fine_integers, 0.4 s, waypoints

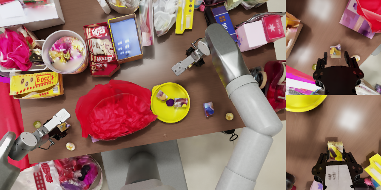R 505 -323 43, -7 11 -99, 89 46 -1, 33. L 339 281 81, 14 -22 -97, -85 -52 -1, 50. Camera 358 -74 1175, 4 -1 -100, -20 -98 0
50471,-32301,4285,-15703,-25829,-898,3256,33876,28086,8066,26174,-14623,3499,5011

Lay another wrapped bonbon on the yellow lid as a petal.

48422,-30341,8688,-14405,-26628,-831,22,33887,28074,8085,26163,-14629,3491,5078
